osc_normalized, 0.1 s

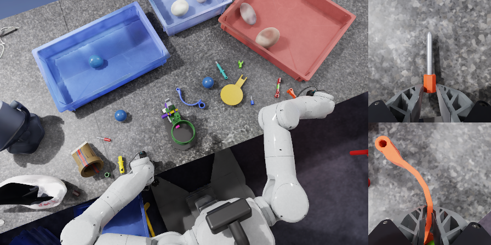R 299 -637 33, 23 -17 -96, -70 -71 -4, 8. L 338 201 30, 17 -3 -99, -13 -99 1, 15. Camera 191 77 1257, 22 -10 -97, -41 -91 0

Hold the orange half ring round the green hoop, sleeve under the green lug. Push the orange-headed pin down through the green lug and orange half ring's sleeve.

[0.006, 0.006, 0.030, 0.011, 0.002, -0.011, 1.00, 0.008, -0.007, 0.040, -0.015, -0.011, 0.010, 1.00]
